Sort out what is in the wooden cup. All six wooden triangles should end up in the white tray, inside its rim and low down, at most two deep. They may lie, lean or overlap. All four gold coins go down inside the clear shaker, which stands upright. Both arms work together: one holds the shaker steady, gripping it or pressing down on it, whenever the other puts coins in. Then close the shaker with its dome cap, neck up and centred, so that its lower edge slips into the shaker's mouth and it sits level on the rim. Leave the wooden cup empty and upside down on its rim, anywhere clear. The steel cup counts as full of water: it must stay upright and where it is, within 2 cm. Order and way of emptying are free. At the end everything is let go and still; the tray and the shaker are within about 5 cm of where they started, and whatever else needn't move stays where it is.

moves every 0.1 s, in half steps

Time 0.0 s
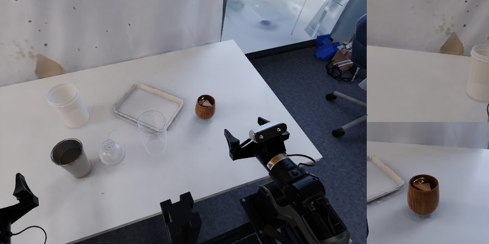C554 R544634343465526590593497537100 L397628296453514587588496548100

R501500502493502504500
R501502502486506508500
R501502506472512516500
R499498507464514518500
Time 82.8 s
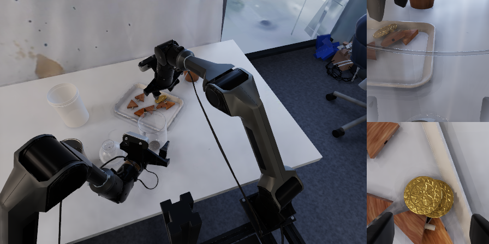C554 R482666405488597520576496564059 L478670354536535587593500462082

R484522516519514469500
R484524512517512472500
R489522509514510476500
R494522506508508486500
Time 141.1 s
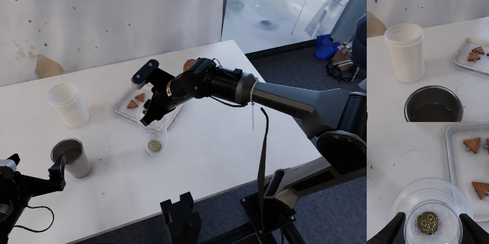C554 R480625352449580532554500584039 L417625313496535594600505503099

R509514491
R510508490
R510504490499500498490
R502506495495500491490
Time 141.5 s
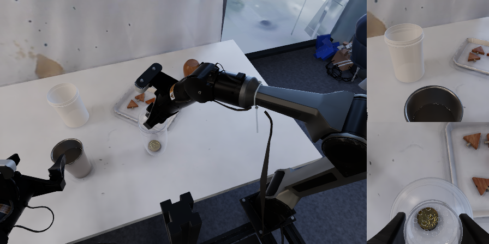C554 R482626351449580533554500584039 L417625313496535594600505503099

R495508498492500486490
R489510501489500481490
R489512504488500479490
R490512503489500481490
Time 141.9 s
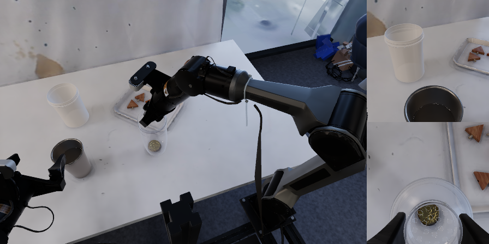C554 R480627352455585529554500584039 L417625313496535594600505503099

R490514503490500483490
R490514503490500483490
R492514502491500484490
R496512500493500488490
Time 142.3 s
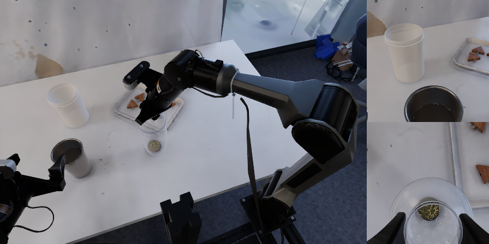C554 R479629352461589525554500584039 L417625313496535594600505503099

R499508498495500491490
R499504498499500494490
hold
hold
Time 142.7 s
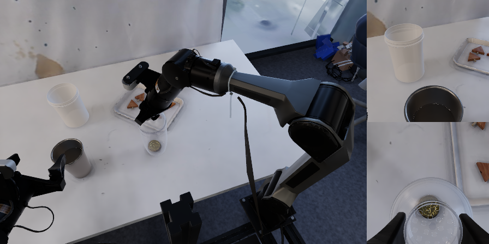C554 R479629352462590524554500584039 L417625313496535594600505503099

R499504498
hold
hold
hold
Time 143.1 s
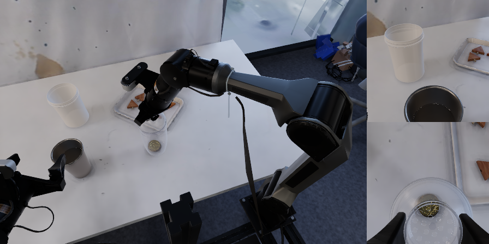C554 R478629352464590524554500584039 L417625313496535594600505503099

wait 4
R500502500
hold
hold
R500502500500500500527
R500502500500500500527
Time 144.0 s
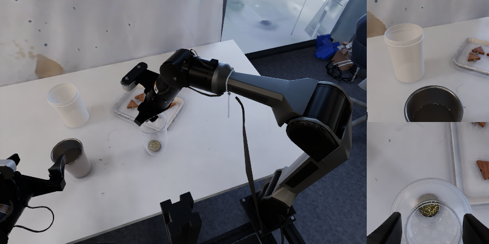C554 R478629352464590524554499584047 L417625313496535594600505503099

R500502500500500500518
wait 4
R502498499
R503492498
R509480495
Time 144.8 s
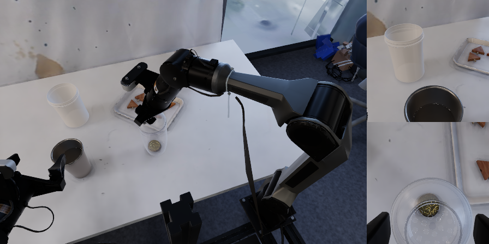C554 R478629352464590524554499584065 L417625313496535594600505503099

R514466492
R527458483502500503500
R537454477505500509500
R555466467507500512500
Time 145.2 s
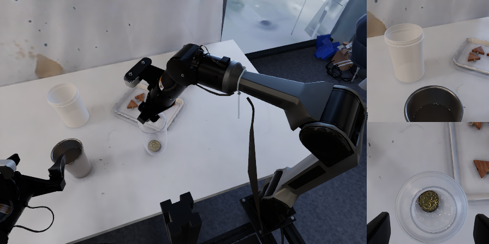C554 R482623350461589525554499584065 L417625313496535594600505503099

R565484461508500514500
R556492469507500512500
R544492476508500514500
R535492480507500512500
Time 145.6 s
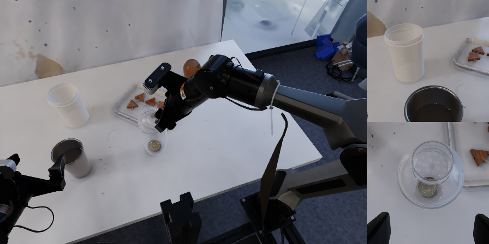C554 R491622344457585529554499584065 L417625313496535594600505503099

R531494482507500512500
R528494484506500510500
R523496487505500509500
R517496490504500507500
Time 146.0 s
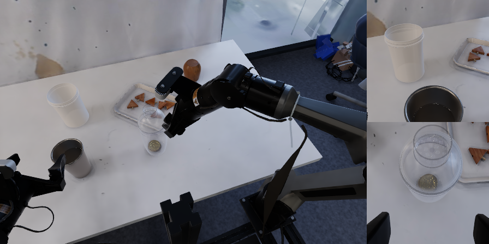C554 R496622341453582531554499584065 L417625313496535594600505503099

R516496491501500506500
R516496491501500506500
R516496491503500505500
R514496492503500505500
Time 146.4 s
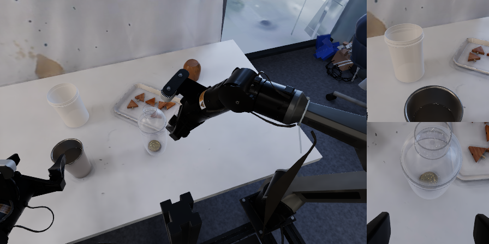C554 R498621340451581532554499584065 L417625313496535594600505503099

R510498497
R504498500
hold
hold
hold
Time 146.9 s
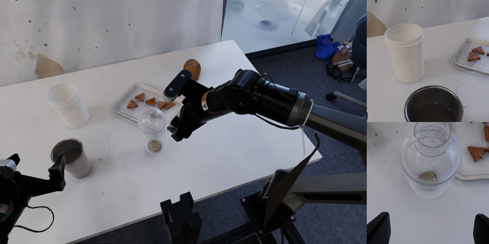C554 R499621340451581533554499584065 L417625313495535594600505503099

hold
hold
hold
hold
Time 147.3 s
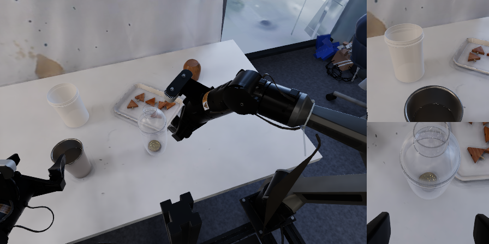C554 R499621340450580533554499584065 L417625313495535594600505503099

hold
hold
hold
hold
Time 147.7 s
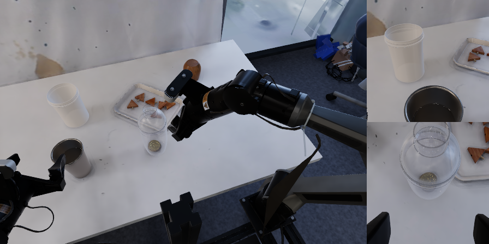C554 R499621340450580533554499584065 L417625313496535594600505503099

hold
hold
hold
hold
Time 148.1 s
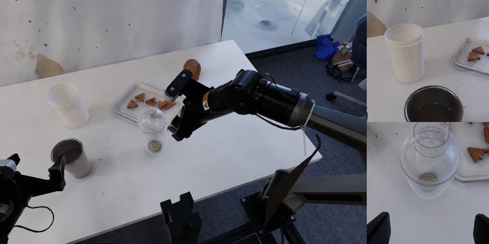C554 R499621340450580533554499584065 L417625313496535594600505503099

done
